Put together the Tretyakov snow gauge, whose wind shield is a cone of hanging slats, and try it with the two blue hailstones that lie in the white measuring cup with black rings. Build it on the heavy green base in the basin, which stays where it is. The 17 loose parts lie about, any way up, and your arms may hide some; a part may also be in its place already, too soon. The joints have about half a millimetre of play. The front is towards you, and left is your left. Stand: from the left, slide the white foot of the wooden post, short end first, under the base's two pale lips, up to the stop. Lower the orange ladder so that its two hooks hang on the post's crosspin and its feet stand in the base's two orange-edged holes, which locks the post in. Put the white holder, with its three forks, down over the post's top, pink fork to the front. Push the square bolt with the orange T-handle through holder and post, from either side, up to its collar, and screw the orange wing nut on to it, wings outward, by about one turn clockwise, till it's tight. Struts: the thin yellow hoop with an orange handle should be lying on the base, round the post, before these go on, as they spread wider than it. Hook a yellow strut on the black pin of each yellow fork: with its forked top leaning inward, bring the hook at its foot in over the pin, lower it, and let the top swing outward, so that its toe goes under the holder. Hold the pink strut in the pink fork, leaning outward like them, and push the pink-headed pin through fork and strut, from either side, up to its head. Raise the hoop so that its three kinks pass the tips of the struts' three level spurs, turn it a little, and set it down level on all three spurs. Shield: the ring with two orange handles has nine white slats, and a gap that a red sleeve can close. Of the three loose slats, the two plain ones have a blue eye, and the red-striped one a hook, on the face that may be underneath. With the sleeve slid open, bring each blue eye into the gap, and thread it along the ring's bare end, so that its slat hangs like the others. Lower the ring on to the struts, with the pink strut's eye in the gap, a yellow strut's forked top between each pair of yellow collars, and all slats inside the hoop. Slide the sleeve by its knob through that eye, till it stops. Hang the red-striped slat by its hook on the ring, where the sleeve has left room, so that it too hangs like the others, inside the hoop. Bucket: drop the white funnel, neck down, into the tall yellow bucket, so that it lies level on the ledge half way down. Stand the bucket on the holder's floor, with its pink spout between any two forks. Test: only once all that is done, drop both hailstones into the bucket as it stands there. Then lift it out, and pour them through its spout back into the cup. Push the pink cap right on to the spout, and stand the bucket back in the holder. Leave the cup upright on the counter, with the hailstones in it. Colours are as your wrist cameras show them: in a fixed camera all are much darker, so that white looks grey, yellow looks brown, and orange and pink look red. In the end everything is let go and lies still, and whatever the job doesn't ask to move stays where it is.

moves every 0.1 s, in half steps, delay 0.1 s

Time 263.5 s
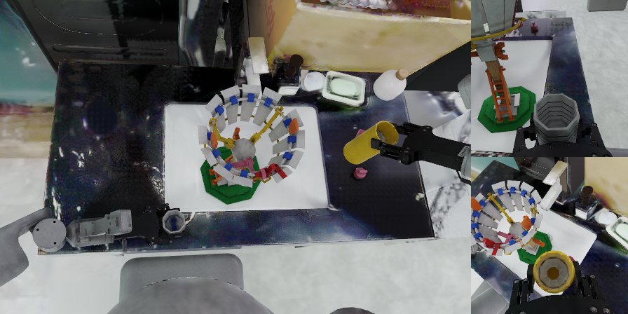C570 R591644313441565548572515568050e627600202 L499712278595525517517500401050e386655222

R376442493508464503490
R379452497508464499490
R375476501505464495490
R372488508505464493490
R369510518505462495490
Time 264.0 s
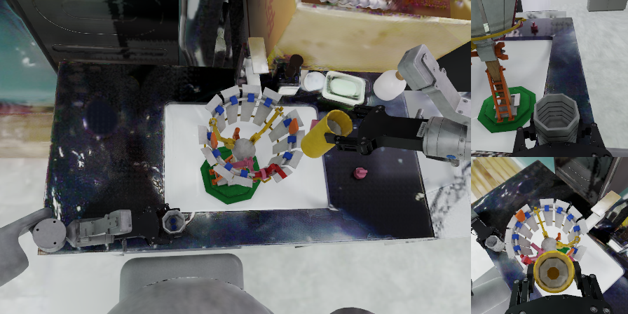C570 R564634312433567532550509586051e632616220 L499712278595525517517500401050e386655222

R359514532508462499490e454610679
R372532544510466497490e450550631
R405552550511474493490
R452580536505488495490
R477598513
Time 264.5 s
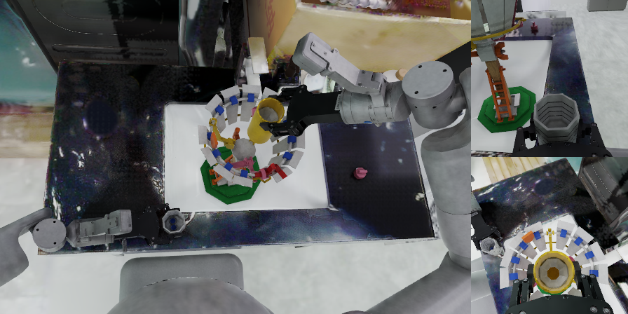C570 R538646322432570519528501596051e625638252 L499712278595525517517500401050e386655222

R496596500e512514468
R501582494e514502468
R508560497
R503544496
R500524498
